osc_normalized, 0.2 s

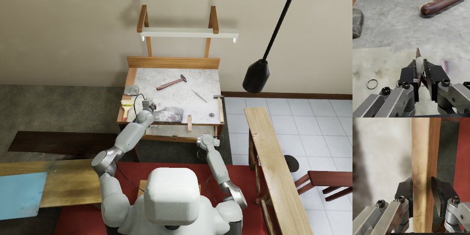R 625 -195 -118, 50 -2 -86, -86 3 -50, 24. L 829 195 46, 82 0 -57, 1 -100 1, 10. Camera -132 -18 1259, 57 2 -82, 3 -100 0

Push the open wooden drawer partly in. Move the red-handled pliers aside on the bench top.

[-0.220, 0.008, 0.000, 0.000, 0.000, 0.000, 1.00, 0.228, -0.204, -0.011, -0.002, 0.004, -0.130, 1.00]
